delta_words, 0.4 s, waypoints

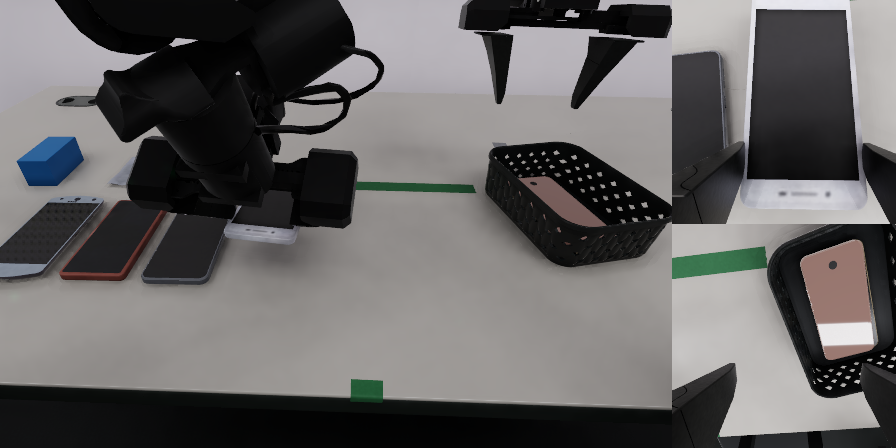R 222 149 444, -3 99 -15, 99 0 -15, 79. L -70 235 335, 9 85 52, 99 0 -16, 71. Camera 302, 0 59 81, 100 -1 0

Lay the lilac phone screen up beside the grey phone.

R right 47 down 13 away 4 ccw 17 tipright 1 open 1 L left 12 down 42 near 7 ccw 8 close 11
